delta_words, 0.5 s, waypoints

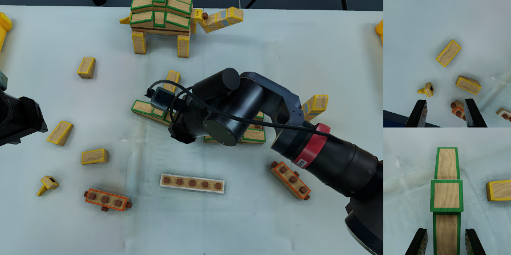R -29 581 193, -46 87 19, 37 0 93, 47. L -330 471 131, 0 100 -1, 91 1 42, 47. Camera 623, 1 96 29, 100 -1 0

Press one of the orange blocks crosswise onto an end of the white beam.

R right 86 up 44 near 41 tipnear 7 cw 8 tipright 8 open 1 L right 0 open 1
